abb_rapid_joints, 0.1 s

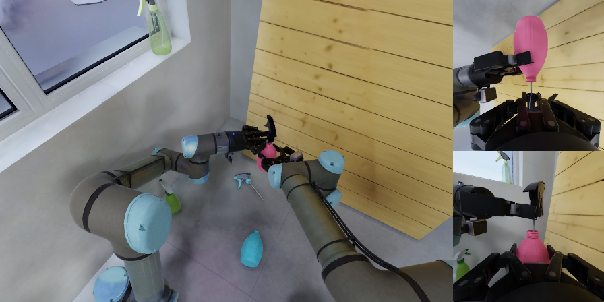R joints -71 -89 -110 -171 -118 -4, 551 -129 336, 69 71 -14, 72 -69 1, 73. L joints -99 -104 -111 22 37 11, 546 -127 422, 47 -87 -13, 88 47 0, 28. Camera -114 -92 1083, 64 12 -76, 18 -98 0
T_ROB_R: MoveAbsJ [-71.2,-88.6,-110.4,-170.7,-117.7,-4.1], vmax, fine, tool0;
T_ROB_R: g_MoveTo 72.9;
T_ROB_L: MoveAbsJ [-98.5,-104.2,-111.4,22.4,37.1,11.1], vmax, fine, tool0;
T_ROB_L: g_MoveTo 27.8;

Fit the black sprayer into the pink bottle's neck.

T_ROB_R: MoveAbsJ [-71.2,-88.5,-110.4,-170.8,-117.7,-4.1], vmax, fine, tool0;
T_ROB_R: g_MoveTo 33.7;
T_ROB_L: MoveAbsJ [-98.7,-104.2,-111.5,22.5,37.2,11.1], vmax, fine, tool0;
T_ROB_L: g_MoveTo 0.0;
